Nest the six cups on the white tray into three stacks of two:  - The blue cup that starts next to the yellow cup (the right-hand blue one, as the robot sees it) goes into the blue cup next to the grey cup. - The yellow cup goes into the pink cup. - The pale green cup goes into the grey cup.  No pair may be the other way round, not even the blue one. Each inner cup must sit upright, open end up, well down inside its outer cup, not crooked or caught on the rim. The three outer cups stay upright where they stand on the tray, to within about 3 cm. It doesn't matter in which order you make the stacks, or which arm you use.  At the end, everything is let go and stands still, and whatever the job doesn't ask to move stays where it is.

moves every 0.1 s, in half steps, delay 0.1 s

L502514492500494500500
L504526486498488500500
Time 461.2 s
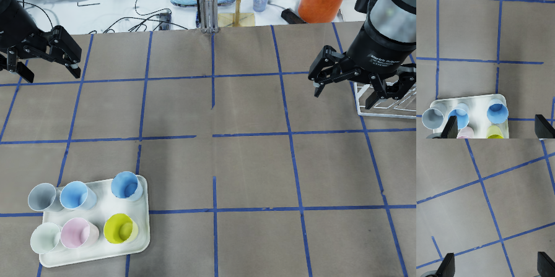C565 R558611321497600499595503470085 L425601331501600505600499507085

L511562466496472500500
L517592448494458500500
L523634424494440500500
L530668409494426500500
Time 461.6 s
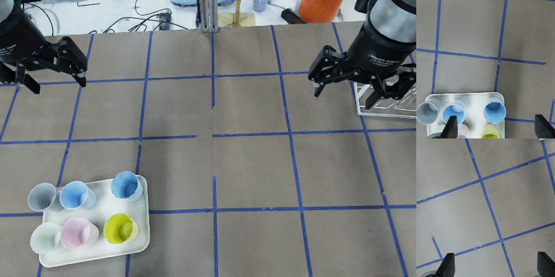C565 R558611321497600499595503470085 L426609327500600503598499520085

L534698395494414500500
L536718385496406500500
L534726385496408500500
L534730387498410500500
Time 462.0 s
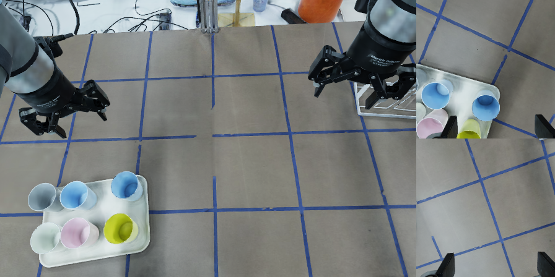C565 R558611321497600499595503470085 L430633314500600500585500553085

L530712403498424500500
L526696416500436500500
L517658440500454500500
L511624460500470500500
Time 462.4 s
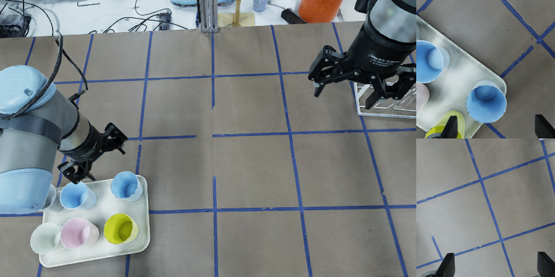C565 R558611321497600499595503470085 L434658303500600500565500576085

L506584478500482500500
L502550488500492500500
L502528494
L500514498
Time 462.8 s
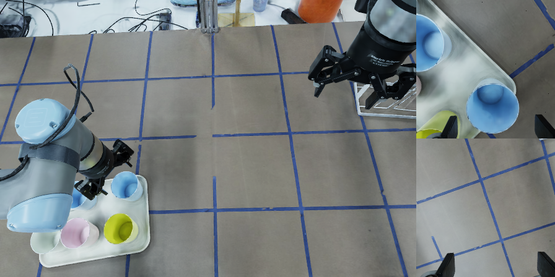C565 R558611321497600499595503470085 L434667301500600500559500581085

L500506498
hold
hold
hold
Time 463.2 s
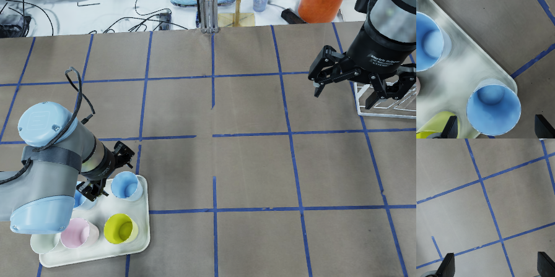C565 R558611321497600499595503470085 L434668300500600500559500581085

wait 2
L504502496
L506504492
L506522492
L506540494
L504556496
L502570498
L502570498
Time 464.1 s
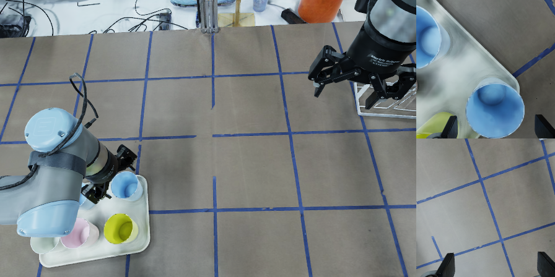C565 R558611321497600499595503470085 L435672299500600500559500581085

L500566498
L500552498
L500540500
L500526500
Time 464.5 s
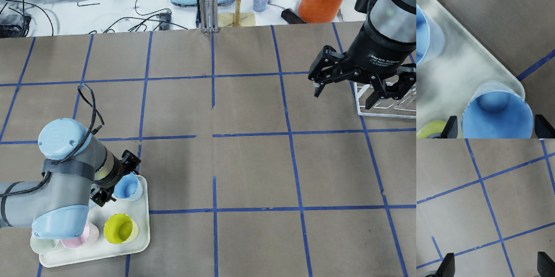C565 R558611321497600499595503470085 L435681299500600500559500581085

L500514500
L500508500500498500460
L500504500500498500460
L500488500500500500460
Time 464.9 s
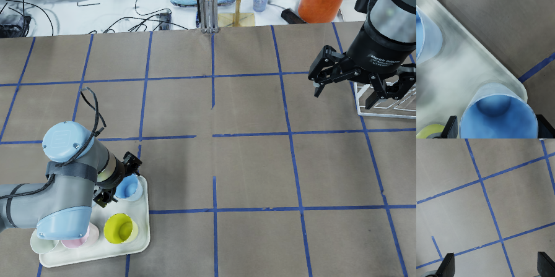C565 R558611321497600499595503470085 L435682299500600500559500581085

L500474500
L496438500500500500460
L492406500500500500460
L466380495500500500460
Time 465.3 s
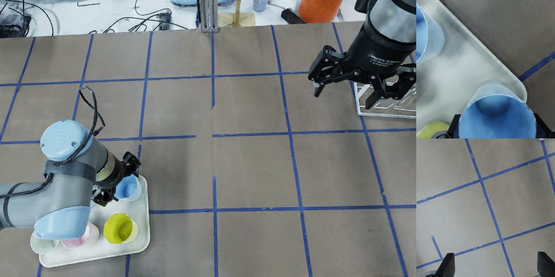C565 R558611321497600499595503470085 L435680299500600499559500581077

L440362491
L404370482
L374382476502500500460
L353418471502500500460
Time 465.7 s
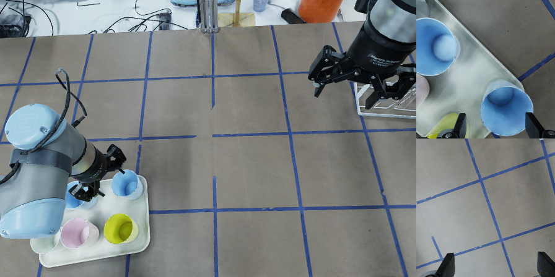C565 R558611321497600499595503470085 L429665298500600499559501581066

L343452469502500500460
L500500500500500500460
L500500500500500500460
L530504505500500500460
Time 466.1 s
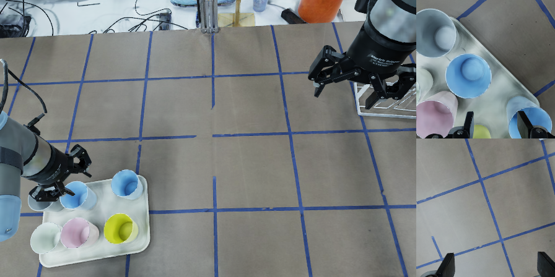C565 R558611321497600499595503470085 L415658296500600500559500581050

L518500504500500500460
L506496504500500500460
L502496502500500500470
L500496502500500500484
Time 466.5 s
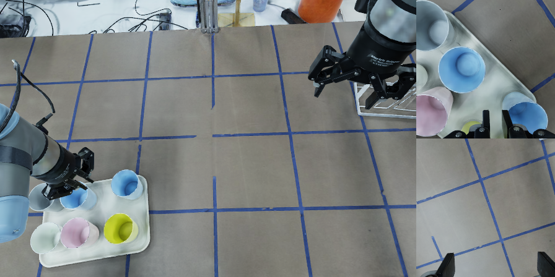C565 R558611321497600499595503470085 L418659296500600500559500581012

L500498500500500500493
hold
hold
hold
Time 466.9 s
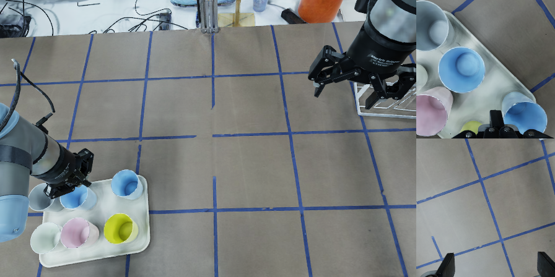C565 R558611321497600499595503470085 L418659296500600500559500581001

L512500504500500500540
L526504508500500500540
L556520515500500500540
L582538522502500500540
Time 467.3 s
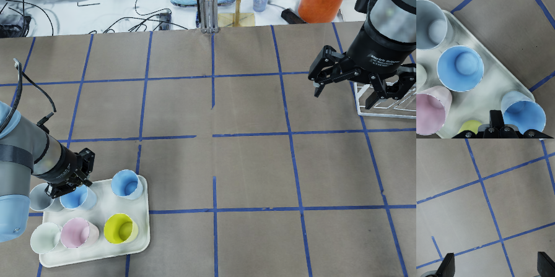C565 R558611321497600499595503470085 L419659297500600500559500581009

L596556526502500500540
L604568526502500500540
L586560520500500500540
L566550513500500500540
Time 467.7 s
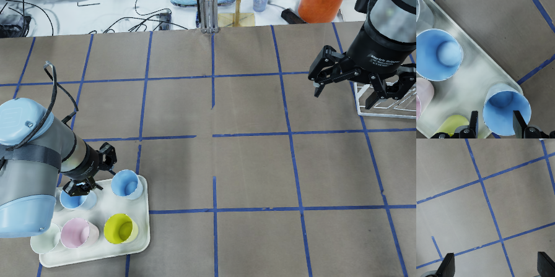C565 R558611321497600499595503470085 L429664300500600500559500581049

L542534507500500500530
L524520502500500500515
L512512500500500500505
L506508500
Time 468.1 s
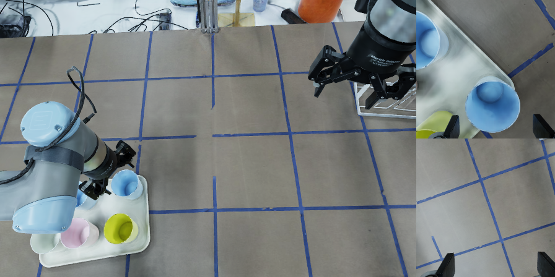C565 R558611321497600499595503470085 L436668301500600501559499581085

L502506500
L500504498
hold
hold
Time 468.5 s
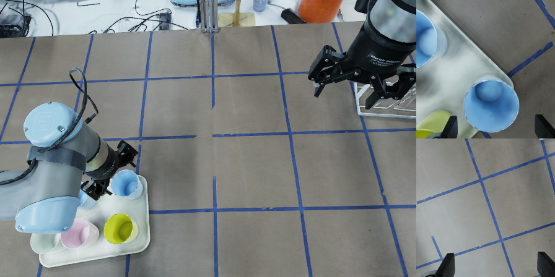C565 R558611321497600499595503470085 L436669301500600501559499581085

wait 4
L496502498
L492504496
L492522496
L494538498
L496554500
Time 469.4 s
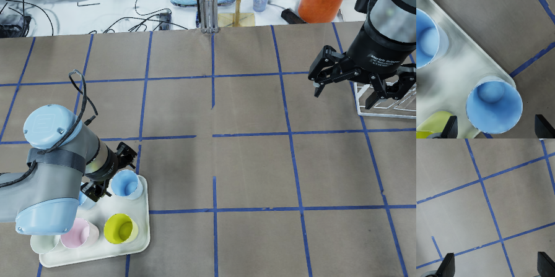C565 R558611321497600499595503470085 L435670300500600501559500581085

L498568500
L500568500
L500564500
L500550500
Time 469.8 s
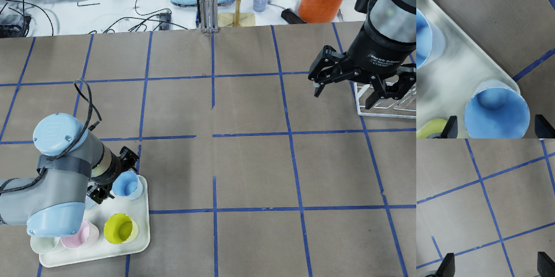C565 R558611321497600499595503470085 L435677300500600501559499581085

L500538500
L500524500
L500514500
L500508500500500500460
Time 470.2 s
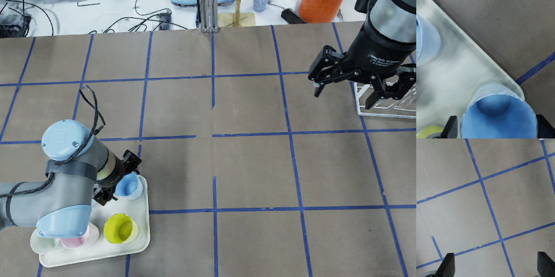C565 R558611321497600499595503470085 L435682300500600501559499581085

L500504500500500500460
L500488500500500500460
L500474500
L494438498500500500460
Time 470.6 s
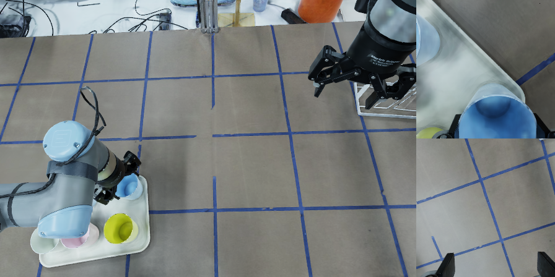C565 R558611321497600499595503470085 L435683300500600500559500581075

L486406498500500500460
L454378491500500500460
L426360485
L388368476
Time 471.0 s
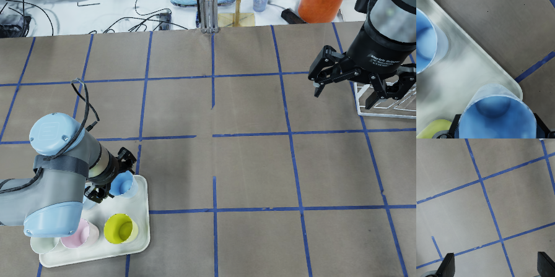C565 R558611321497600499595503470085 L433674300500600500559500581075

L363382467
L349418463
L345450461
L365476467
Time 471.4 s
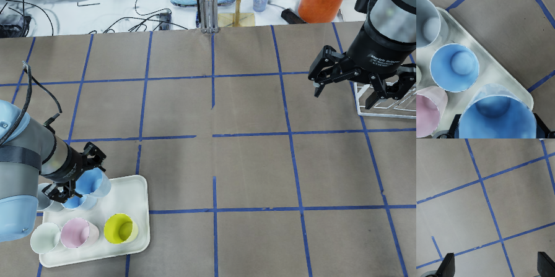C565 R558611321497600499595503470085 L418660297500600500559500581075

L389494470
L424500479
L454502487
L476500492
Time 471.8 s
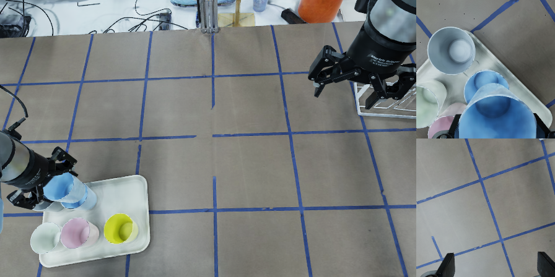C565 R558611321497600499595503470085 L403658293500600500559500581075

L490498496
L496498498
hold
hold
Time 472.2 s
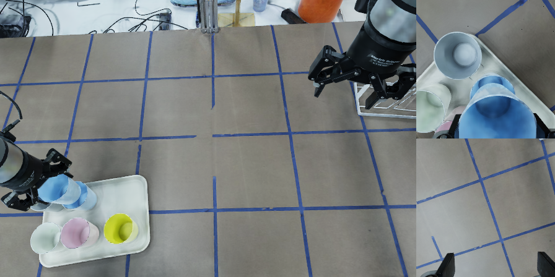C565 R558611321497600499595503470085 L401659293500600500559500581075

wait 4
L500510502
L500522502
L500546502
L500566502
L500580502
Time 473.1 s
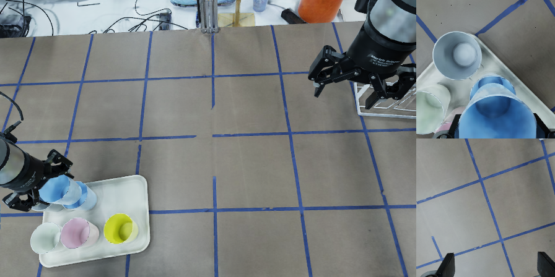C565 R558611321497600499595503470085 L401662293500600500559500581075

L500588500
L500582500
L500574500
L500556500
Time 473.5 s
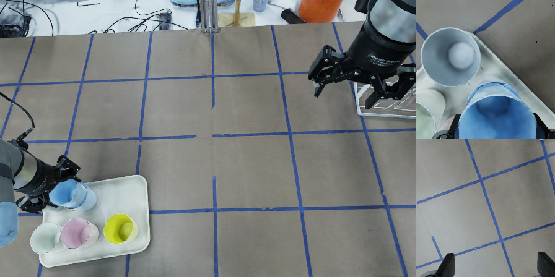C565 R558611321497600499595503470085 L401670293500600500559500581075

L500542500
L500528500
L500516500
L500510500500500500514
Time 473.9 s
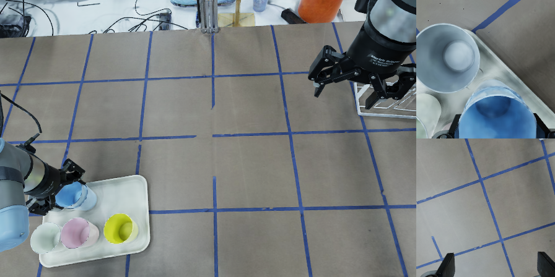C565 R558611321497600499595503470085 L401676293500600500559500581075

L500506500500500500510
L500504500500500500510
L500502500500500500510
L500502500500500500508
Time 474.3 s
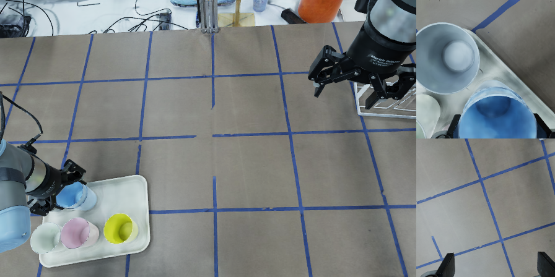C565 R558611321497600499595503470085 L401676293500600500559500581081

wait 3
L500486500
L500474500
L498454496
L496436494
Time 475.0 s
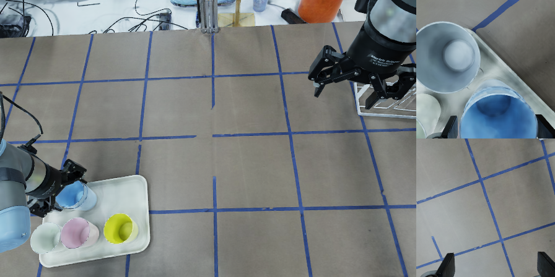C565 R558611321497600499595503470085 L401676293500600500559500581085

L487442470500494502500
L475452448500490502500
L460470413500484502500
L448484387500480500500
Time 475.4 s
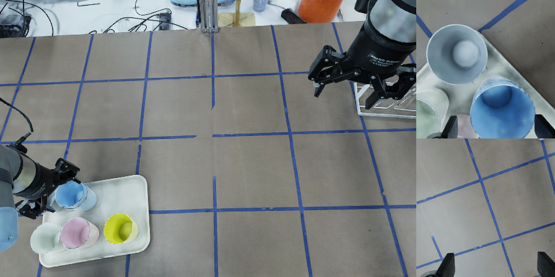C565 R558611321497600499595503470085 L400669290500600500557500582085

L442498371500478500500
L439506363500476500500
L448512381500478500500
L458512399500482500500
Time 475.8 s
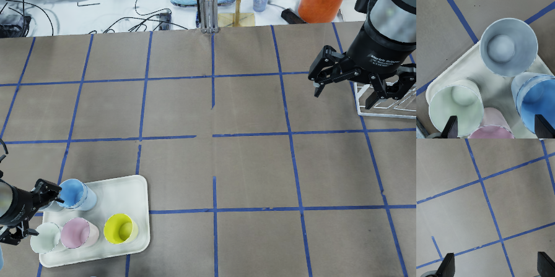C565 R558611321497600499595503470085 L392668274500600500549500587085

L473510431500488500500
L485506458500492500500
L492504478
L496502490
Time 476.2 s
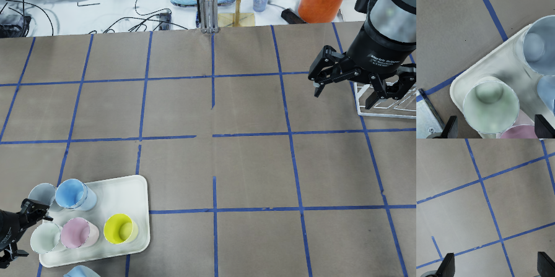C565 R558611321497600499595503470085 L389670266500600500544500590085

L498500494
hold
hold
hold
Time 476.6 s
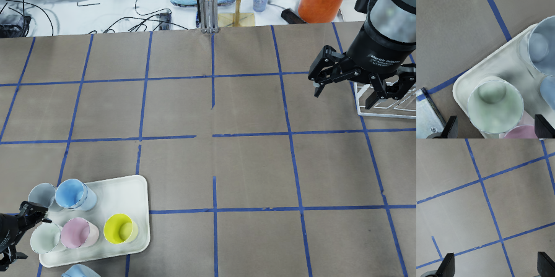C565 R558611321497600499595503470085 L389670265500600500544500590085

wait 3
L500504502
L498506504
L498522504
L498536502
L500552502
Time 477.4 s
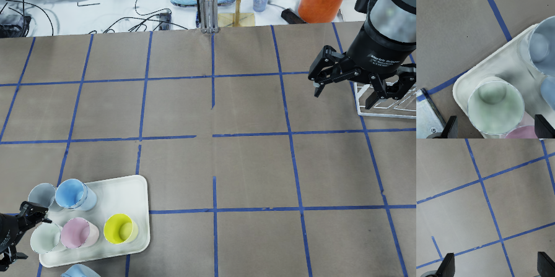C565 R558611321497600499595503470085 L389670265500600500544500590085

L500562500
L500562500
L500560500
L500546500
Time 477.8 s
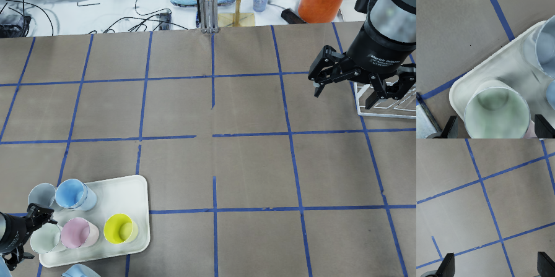C565 R558611321497600499595503470085 L388678265500600500544500590085

L500536500
L500522500
L500514500
L500508500500500500460
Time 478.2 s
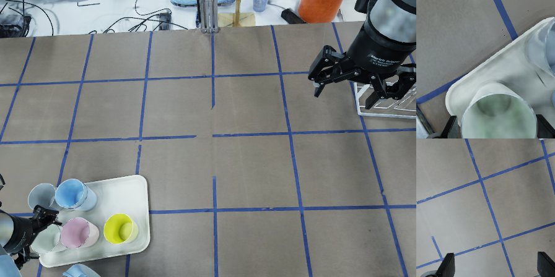C565 R558611321497600499595503470085 L388682265500600500544500590085

L500504500500500500460
L500488500500500500460
L500474500
L500438500500500500460
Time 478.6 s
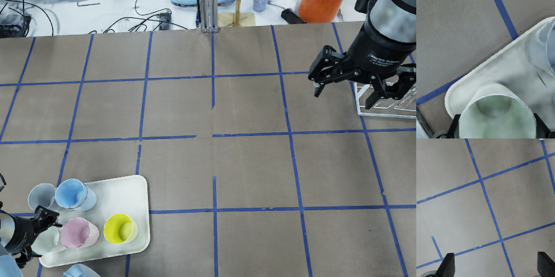C565 R558611321497600499595503470085 L389682265500600500544500590076

L500408502500500500460
L494380514500500500460
L489362528
L479370560
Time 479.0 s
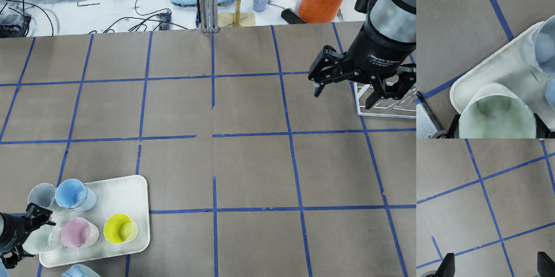C565 R558611321497600499595503470085 L388673266500600500544500590076

L470382587
L462420613
L453454631
L456480629
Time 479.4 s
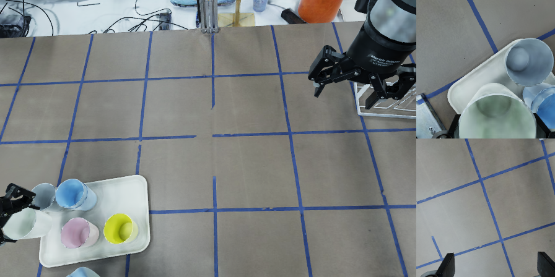C565 R558611321497600499595503470085 L385658276500600500544500590076

L458498621
L468504591
L479504564
L487502538
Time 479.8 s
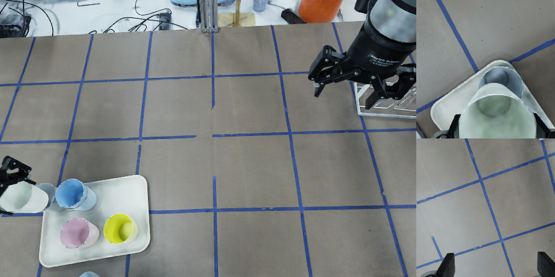C565 R558611321497600499595503470085 L380658288500600500544500590076

L492500520
L496500510
L496500506
hold
